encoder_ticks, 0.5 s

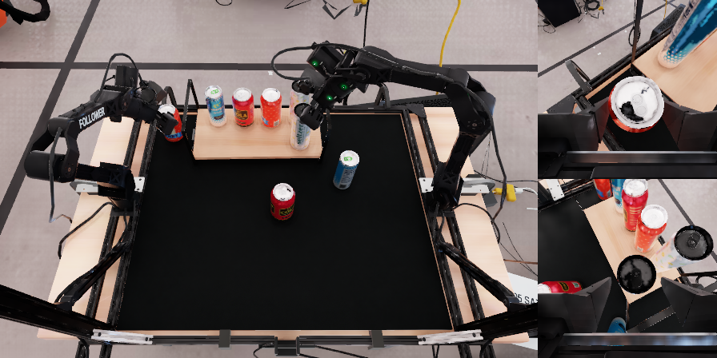R joints -25 100 92 -52 0 0, 188 -67 200, 21 45 -87, 90 -43 0, 71. L joints 81 64 33 -25 21 26, 259 353 97, 47 -44 -77, -68 -74 2, 66. Camera -482 38 963, 51 0 -86, 0 -100 0
1759,3185,3095,1453,2045,2044,71,2968,2772,2421,1767,2288,2347,66

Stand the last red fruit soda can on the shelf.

1729,2903,2820,1554,1960,1946,79,2969,2748,2497,1665,2293,2353,51
